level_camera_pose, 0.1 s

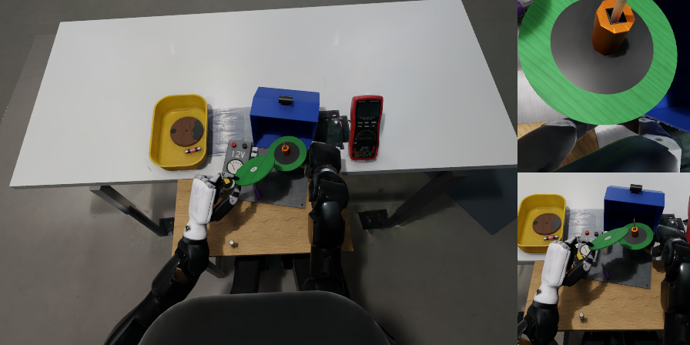R 94 798 380, -29 92 24, 22 -18 96, 0, tips -6 97 165, -6 127 173, -16 96 119, -34 97 119, -51 98 109. L -73 663 277, 83 4 56, -34 -76 56, 2, tips -13 103 167, -14 135 174, 1 103 122, 22 107 121, 38 109 117. Camera 853, -4 91 40, 100 5 0
R524699345471592524522482596000t500500500i500500500m500500500r500500500l500500500 L482666319583504556466424556002t500500500i500500500m500500500r500500500l500500500

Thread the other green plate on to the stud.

R523700345470593523522483596000i500499500 L488662325582510557477414547000
